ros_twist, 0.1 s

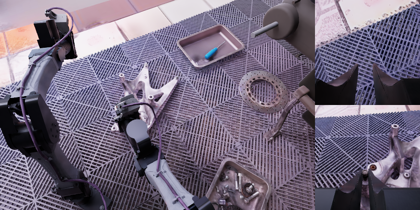R 300 266 174, 49 87 -7, 86 -50 -9, 9. L 418 593 196, 68 51 -53, 58 -82 -5, 23. Camera 76 -23 804, 43 25 -87, 50 -86 0

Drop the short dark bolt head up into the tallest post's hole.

right_twist: {linear: {x: 0.002, y: 0.002, z: -0.028}, angular: {x: -0.05, y: 0.03, z: 0.01}}
right_gripper: {position: 0.000}
left_twist: {linear: {x: 0.000, y: 0.000, z: 0.000}, angular: {x: 0.00, y: 0.00, z: 0.00}}
left_gripper: {position: 0.023}
